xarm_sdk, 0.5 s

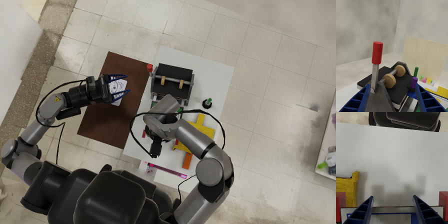R 298 -44 79, -25 -6 -97, -21 98 -1, 51. L 436 163 202, 62 -78 9, -78 -60 18, 58. Camera 228 -119 1245, 16 8 -98, 41 -91 0
right.set_servo_cartesian([298.1, -44.0, 78.8, -179.7, -14.9, -167.8])
right.set_gripper_position(428)
left.set_servo_cartesian([435.6, 163.1, 202.3, 63.7, -78.7, 63.9])
left.set_gripper_position(486)

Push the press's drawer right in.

right.set_servo_cartesian([323.3, -39.2, 78.5, -179.7, -15.7, -168.2])
right.set_gripper_position(419)
left.set_servo_cartesian([487.9, 135.1, 220.8, 4.1, -82.1, 125.1])
left.set_gripper_position(496)
